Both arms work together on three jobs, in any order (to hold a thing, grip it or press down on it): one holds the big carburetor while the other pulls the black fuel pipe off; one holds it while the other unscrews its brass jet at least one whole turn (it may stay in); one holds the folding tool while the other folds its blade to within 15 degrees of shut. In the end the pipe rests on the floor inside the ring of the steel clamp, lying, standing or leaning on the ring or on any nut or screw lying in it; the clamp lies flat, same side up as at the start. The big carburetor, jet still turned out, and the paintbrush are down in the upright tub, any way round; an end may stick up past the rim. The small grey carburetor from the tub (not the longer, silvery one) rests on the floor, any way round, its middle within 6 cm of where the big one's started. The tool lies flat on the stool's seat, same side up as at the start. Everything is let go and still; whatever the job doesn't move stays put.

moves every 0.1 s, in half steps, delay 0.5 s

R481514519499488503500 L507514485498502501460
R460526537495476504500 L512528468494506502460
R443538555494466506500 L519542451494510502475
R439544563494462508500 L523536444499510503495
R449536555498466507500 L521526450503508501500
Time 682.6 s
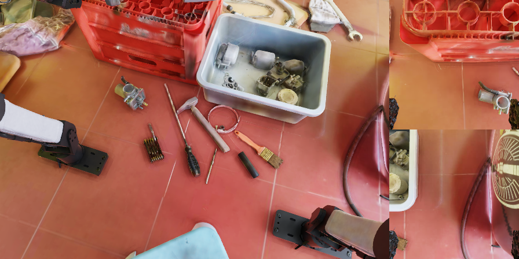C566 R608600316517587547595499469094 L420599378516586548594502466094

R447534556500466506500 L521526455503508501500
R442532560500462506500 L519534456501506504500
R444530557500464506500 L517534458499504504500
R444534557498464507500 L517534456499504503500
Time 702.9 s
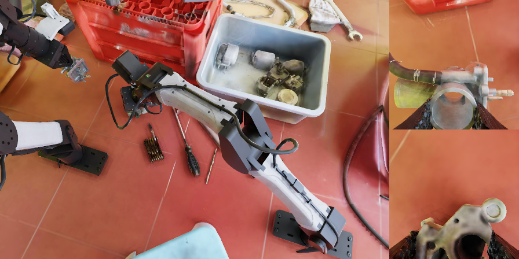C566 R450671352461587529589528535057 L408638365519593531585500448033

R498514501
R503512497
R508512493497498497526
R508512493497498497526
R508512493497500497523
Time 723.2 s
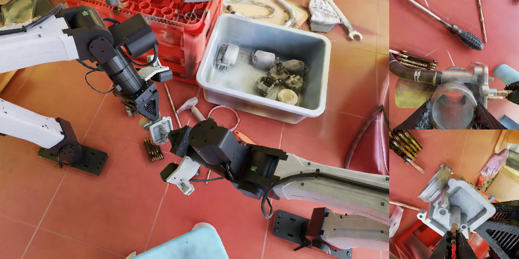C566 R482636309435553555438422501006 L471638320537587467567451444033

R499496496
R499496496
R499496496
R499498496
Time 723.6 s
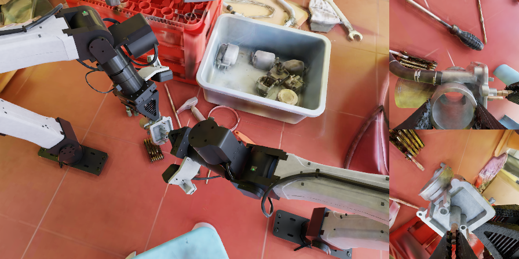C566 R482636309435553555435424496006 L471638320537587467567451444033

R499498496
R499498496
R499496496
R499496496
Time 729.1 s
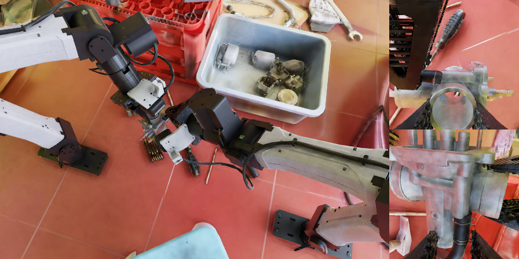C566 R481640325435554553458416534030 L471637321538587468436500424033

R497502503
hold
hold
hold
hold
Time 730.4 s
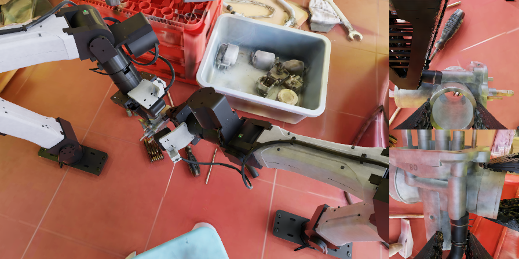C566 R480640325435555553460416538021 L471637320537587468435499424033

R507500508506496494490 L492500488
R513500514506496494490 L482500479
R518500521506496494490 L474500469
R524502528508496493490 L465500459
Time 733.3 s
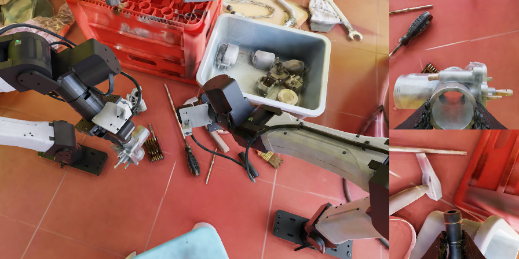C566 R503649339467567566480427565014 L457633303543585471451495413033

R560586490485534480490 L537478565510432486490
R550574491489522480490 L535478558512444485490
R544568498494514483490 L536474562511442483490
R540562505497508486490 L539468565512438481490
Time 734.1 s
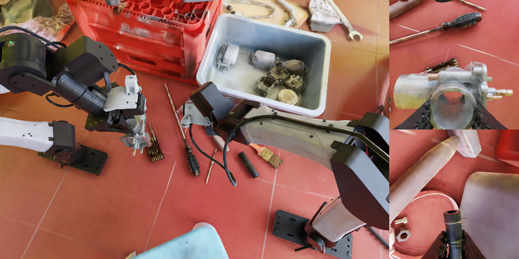C566 R513663339498580560505440580014 L460632312548587492501490400033

R527516486499502485490 L544452578516424478490
R528518484497502486490 L541452577515424476490
R530518483497502484490 L536456568517440475490
R530518483497502484490 L533458567518444477490
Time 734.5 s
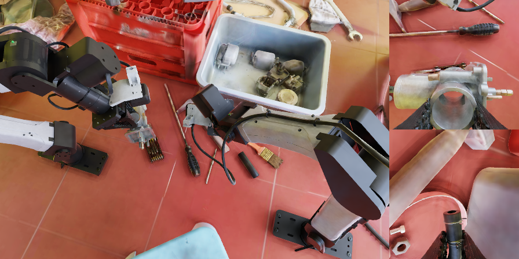C566 R515668341500580560507440580014 L461632316547588502524490404033

R528518484497502484490 L532458563518446477490
R530518483497502484490 L532456563518448479490
R530518483497502484490 L526460557518456479490
R528518484497502484490 L524462557519458481490
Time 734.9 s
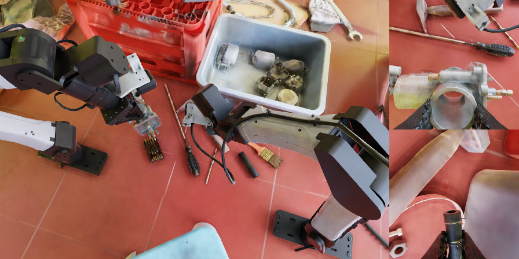C566 R514668342499579561508439579014 L464630320544588515549490413033

R530518483497502484490 L521464556519456483490
R530518483497502484490 L522462558519454483490
R528518484497502484490 L518464557520456485490
R528518484497502484490 L512466553520464485490
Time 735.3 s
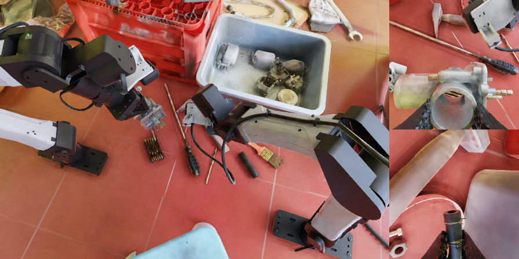C566 R514668342499579561508439579014 L466628323542588522563489423033

R528518484497502484490 L508470548521472487490
R530518483497502484490 L506472542521478487490
R530518483497502484490 L506472542521480488490
R528518484497502486490 L506472542521480488490
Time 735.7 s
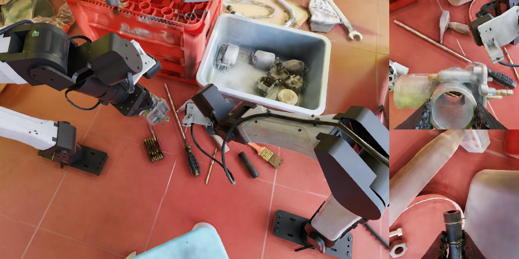C566 R514668342499579561508439579014 L469627326540587527572488431033

R526518485497500486490 L508472542521482488490
R525518485495500487490 L508470542521482488490
R523516486498500488490 L508472542521482488490
R523514486498500488490 L508472542521482488490
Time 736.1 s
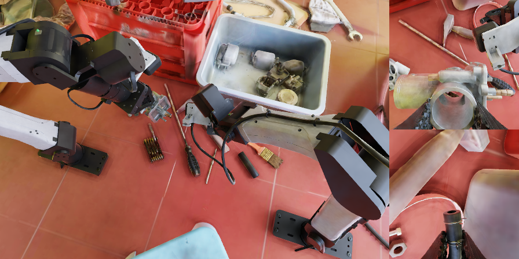C566 R515668342500579561507439579014 L469626327539587529575487436033

R523514486498500488490 L508472542521482488490
R521514487498500488490 L508472542521482488490
R521512488498500488490 L508472542521482488490
R521512488498500488490 L508472542521482488490
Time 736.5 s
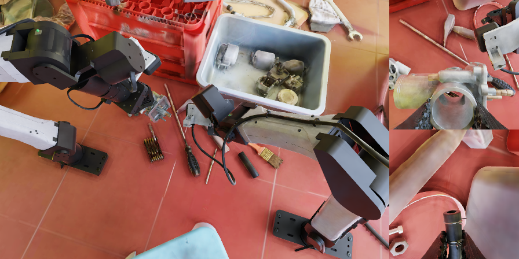C566 R515669341501579561507439579014 L469626327539587529576487436033

R521512488498500488490 L508472542521482488490
R521512488498500488490 L507474540520484489490
R521512488498500488490 L507476533518486490490
R519512487498500488490 L508480529516490490490
R513508489497500491490 L508482525514490491490
R508504493498500494490 L508482525514492491490
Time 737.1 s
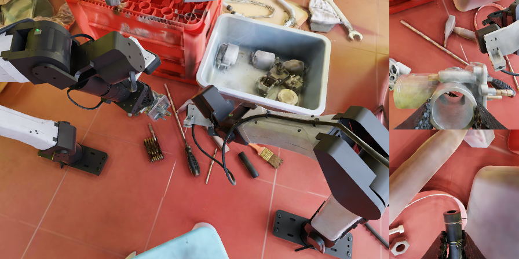C566 R515669341501579561507439579014 L469626327539587530576488437033

R506504492 L506482523512492492490
R506506492 L508484523512492492490
R506506492 L507484521513492494490
R506506492 L505484521513492494490
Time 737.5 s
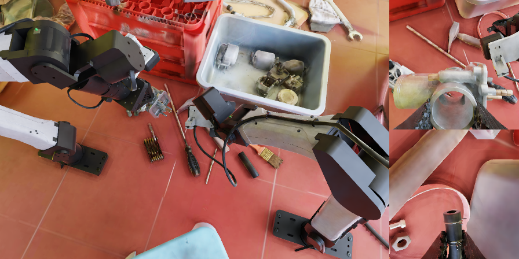C566 R517670341503579561506439579014 L469625329539586534578489439033

R506506492 L505484521513494494490
R504504492 L505484521513494494490
R504504492 L507486521513494494490
R502504493 L507484521513494494490
R502504493 L507484521513494494490
R508514497 L507484521513494494490
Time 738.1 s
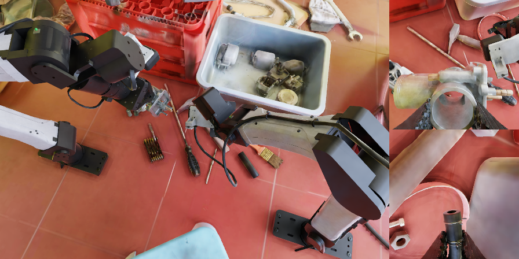C566 R518670341504579561506439579014 L469625329539585534579488439033

R511526502 L505486521513494494490
R511536507 L505486521513494494490
R510538516 L506486519511494494490
R503522516 L504488518511496494490
R496508514504498505490 L503488516509496495490
R491498511504498505490 L505488515509496495490
R491496510502498506490 L503490516509496495490
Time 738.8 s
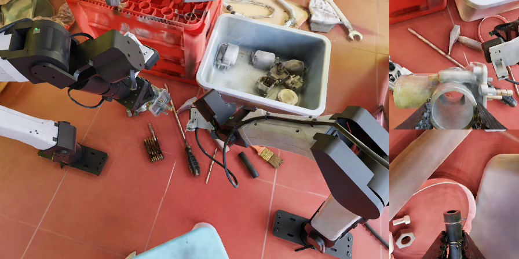C566 R519672340506580560504440580014 L469624330539585535579489440033

R492498509502500506515 L503490516509496495490
R492498509502500506515 L503490516509496495490
R492498509502500506513 L503490516509496495490
R492498507 L503490514509496495490
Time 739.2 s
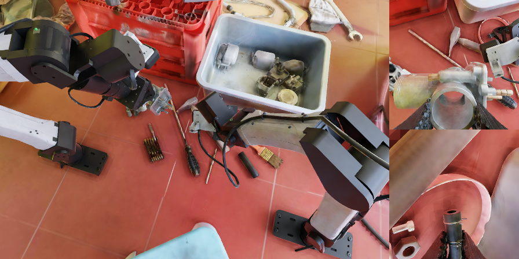C566 R521676341507580559503440580014 L469624330540584536579489440033

R494498506 L502492512508496497490
R494498506 L501494508506498498490
R494498506 L498496507
R494498506 L500496506
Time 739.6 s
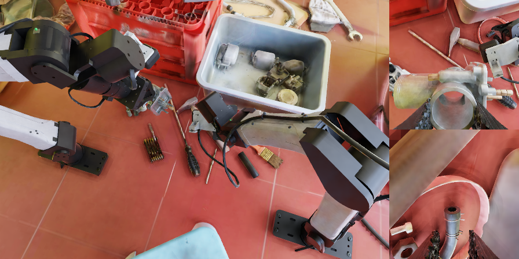C566 R521676341507580560503440580027 L469624330540584536579488440033

R491476492 L500496506
R488456479 L499496504
R490432463499500504500 L517492511505500496490
R491410450498502507500 L534490520507498496490
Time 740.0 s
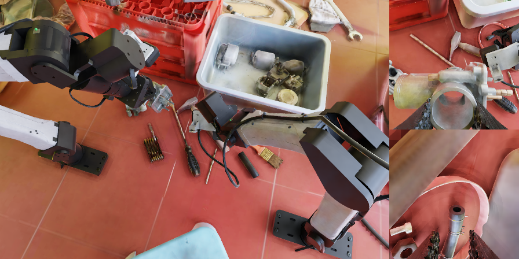C566 R521676341507580560503440580027 L470623331540583538580489440033

R491400442498504507500 L549488526508498493490
R495428455497504503500 L544490523507500496490
R510442456492510507526 L553486531508500493490
R528452452485516512526 L566482539510500492490
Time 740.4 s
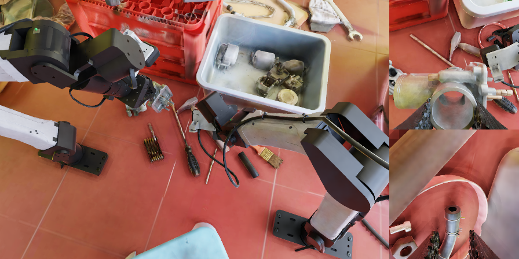C566 R521675340507580560504440580027 L470623331540583539580489440033

R536446445483518518514 L584480543514500491490
R539452447481520524500 L592480547513502489490
R545470447477520525500 L592478547515502488490
R553490446472522524500 L591474551515500488490
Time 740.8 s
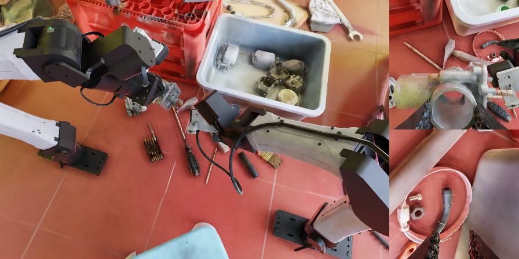C566 R519664334504580559506440580033 L476623333542582540580488441033

R541502452474516517500 L566478539511500490490
R534498452475514519500 L563482542509500490490
R534496452476514521500 L565488548510500492490
R543492447475518526500 L580490555510500492490
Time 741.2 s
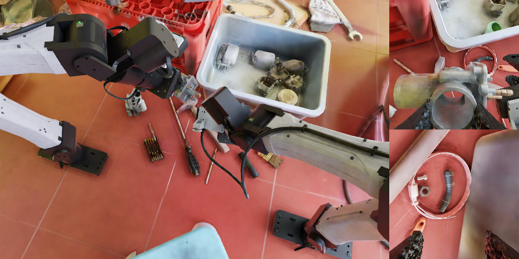C566 R523656329501583556517445582053 L488622337544579542579487440033

R531492455479514520500 L565494541508500493490
R529492454477514520500 L561496543506500494490
R532496451476514523500 L563496548504500494490
R543494445473516526500 L578498562504500492490
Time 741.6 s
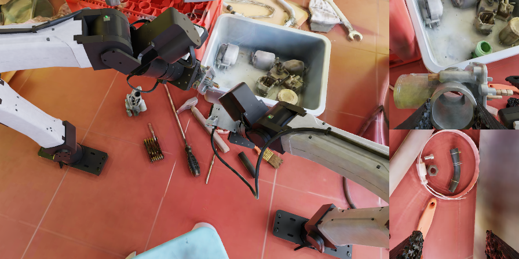C566 R530656325499588548529454584053 L498620342547576545579486440033

R528492452477512520500 L560502547504500494490
R523492450478510522500 L559510543501502496490
R524496447474512524500 L563512542
R537492443473516526500 L576512554498502494490
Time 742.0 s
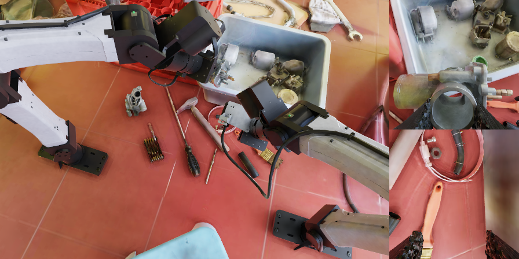C566 R536655322495591542540463584053 L508620348548575547579486441033

R523492450478510522500 L557512542
R518502447478508522500 L545532538492504503490
R517512445475508526500 L540546537490504508490
R527516444473512526500 L543560545487504513490
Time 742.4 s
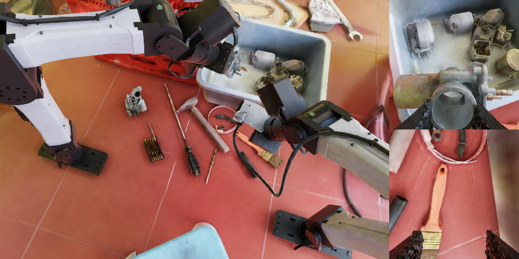C566 R543654318490593536550473583053 L517622355547573549581486443033

R514526453478508522500 L524586540482504523490
R497536461486500520500 L507602532477504531490
R485544469489496517500 L496604525475506532490
R484524484494496515500 L486604515473506532490
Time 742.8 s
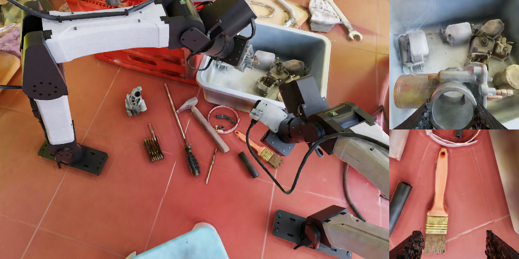C566 R549654315485594530559484579053 L526624362547573549582485445033

R483504500502496512500 L479598507471508531490
R482494504504496511500 L478582499474508528490
R485494499501496510500 L477572493475508526490
R486494496499496509500 L475564488478508522490
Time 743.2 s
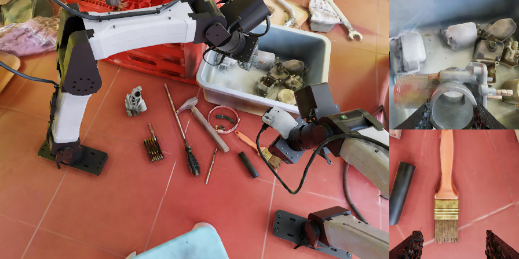C566 R554660309481596521566497575053 L532635370540579546584488447033

R488494496499496509500 L476560487479508520490
R488494496499496509500 L475556489479508520490
R488494496499496509500 L478550491482508517490
R488494496499496509500 L478546493484506514490
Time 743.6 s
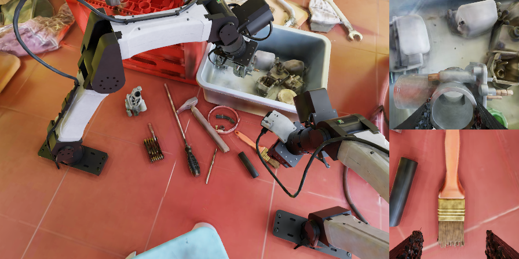C566 R553662308479595521566498575053 L532646374531587538585492448033

R487494494499496509500 L478544491486506513490
R488496496500498506500 L480548490487506513490
R490496495500498506500 L479552488487506513490
R490496495 L479554488487506513490
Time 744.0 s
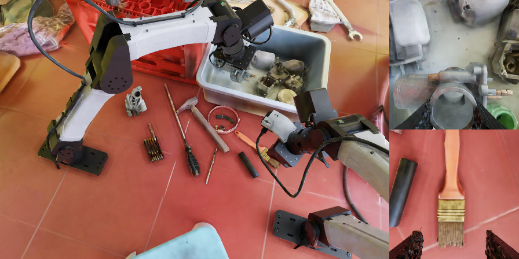C566 R553662309479595521566498575053 L531651373527590533585494447033

R490496495 L480554490487506513490
R490496495 L480550490487506511490
R490496495 L482546491489504510490
R490496495 L482546491489504510490
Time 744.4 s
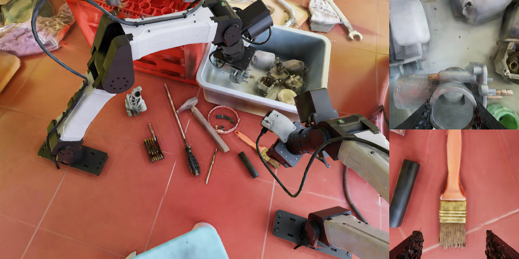C566 R553662309477595521566499575053 L531652373527591532585494447033

R492496496 L482544491489504510490
R495496498 L482544491489504510490
R497496499 L482544491489504510490
R497496499 L483544493489504510490
